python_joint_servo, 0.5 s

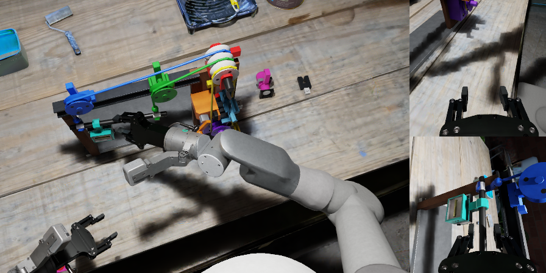R joints 46 22 -52 -102 -22 23 33, 528 103 262, 63 72 -28, 48 -8 87, 29. L joints -67 95 96 -114 -60 -9 -43, 335 213 154, 34 -84 -42, -93 -36 -2, 48. Camera 119 34 1067, 37 -12 -92, -31 -95 0
right.servo_j([0.797, 0.378, -0.900, -1.775, -0.390, 0.409, 0.573])
right.gripper.move(0.029)
left.servo_j([-1.168, 1.653, 1.676, -1.987, -1.043, -0.165, -0.742])
left.gripper.move(0.048)

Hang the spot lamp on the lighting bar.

right.servo_j([0.860, 0.526, -0.878, -1.971, -0.365, 0.477, 0.768])
right.gripper.move(0.030)
